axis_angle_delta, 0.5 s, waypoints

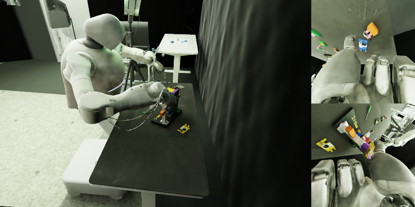R 464 -120 200, -22 54 -82, -95 6 29, 93, tips -67 -41 197, -70 -152 196, -28 -79 96, -7 -84 89, 10 -90 78. L 381 536 75, 2 -10 -100, 98 19 0, 92, tips -56 43 197, -57 151 197, -25 77 97, -6 79 93, 13 85 83. Camera 473 -1095 816, -6 84 -53, 100 7 0

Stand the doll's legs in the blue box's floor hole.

right position: 0.0 0.0 0.0; gripper: 9.5; thumb: 0.0 -0.1 0.0; index: 0.0 0.0 0.0; ring: 0.0 0.0 0.0
left position: -0.2 0.1 -0.5; rotation: 0.53 -0.56 -0.63 0.5; gripper: 5.4; thumb: 0.5 1.2 0.1; index: 0.6 -1.4 0.1; middle: 0.0 0.0 0.0; ring: 0.0 0.0 0.0; little: 0.0 0.0 0.0
